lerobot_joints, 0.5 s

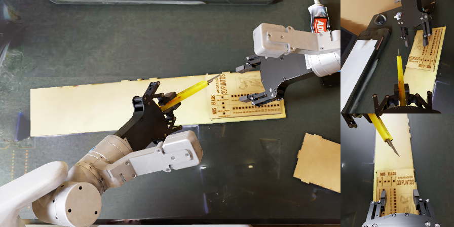R joints 73 50 -106 -77 46 -6 51, 418 -126 47, -5 71 -71, 100 8 0, 49. L joints -10 45 58 -124 1 33 4, 367 11 98, 69 -55 -46, -71 -42 -56, 10. Camera 140 9 871, 26 0 -97, 0 -100 0
{"right_j1.pos": 73.2, "right_j2.pos": 50.2, "right_j3.pos": -106.4, "right_j4.pos": -76.6, "right_j5.pos": 46.3, "right_j6.pos": -6.1, "right_j7.pos": 51.1, "right_grip.pos": 69, "left_j1.pos": -10.2, "left_j2.pos": 45.5, "left_j3.pos": 58.4, "left_j4.pos": -123.5, "left_j5.pos": 0.6, "left_j6.pos": 32.5, "left_j7.pos": 3.9, "left_grip.pos": 14}

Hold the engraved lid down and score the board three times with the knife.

{"right_j1.pos": 69.3, "right_j2.pos": 47.9, "right_j3.pos": -106.8, "right_j4.pos": -71.7, "right_j5.pos": 45.6, "right_j6.pos": -10.4, "right_j7.pos": 50.0, "right_grip.pos": 70, "left_j1.pos": -7.8, "left_j2.pos": 32.0, "left_j3.pos": 50.2, "left_j4.pos": -126.7, "left_j5.pos": -12.2, "left_j6.pos": 57.4, "left_j7.pos": 5.8, "left_grip.pos": 0}
